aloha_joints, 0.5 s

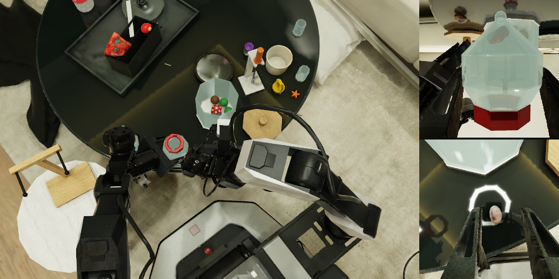R joints 35 130 -57 3 -39 70, 359 -208 54, 50 -40 -77, -64 -77 -1, 33. L joints -35 155 -118 12 -42 -141, 423 -87 97, 1 -82 -58, 100 2 -1, 66. Camera 167 -18 992, 23 -17 -96, -59 -81 0
[-0.614, 2.706, -2.051, 0.213, -0.737, -2.457, 0.65, 0.612, 2.265, -0.989, 0.055, -0.681, 1.228, 0.33]

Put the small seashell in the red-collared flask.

[-0.614, 2.706, -2.051, 0.213, -0.737, -2.457, 0.51, 0.627, 2.293, -1.040, 0.106, -0.692, 1.254, 0.31]
